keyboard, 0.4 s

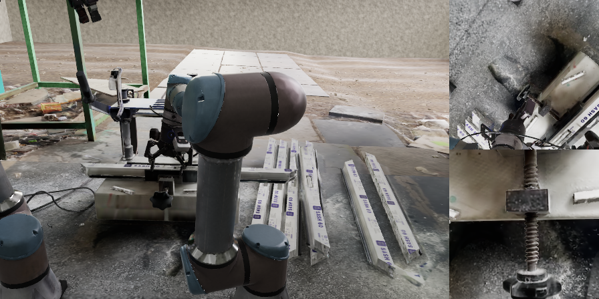R -182 523 1091, -18 98 -4, 98 18 -3, 87. L -351 58 1037, 25 96 9, -60 8 79, 87. Camera 772, 1 37 93, 100 -1 0

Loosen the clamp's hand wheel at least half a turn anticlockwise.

R> a6 f29 w2
